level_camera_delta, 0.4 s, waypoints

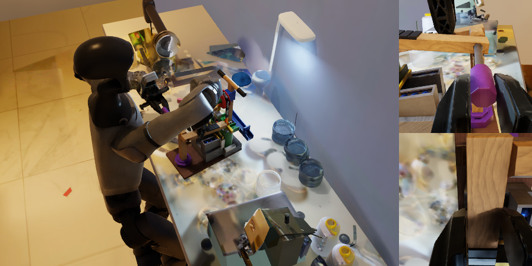R -4 877 783, -5 100 -7, -53 3 84, 22. L -108 875 875, 52 1 -85, -85 4 -52, 16. Camera 1028, 0 75 67, 100 0 0

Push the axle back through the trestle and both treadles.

R500500500500500500496 L501500498497500505498
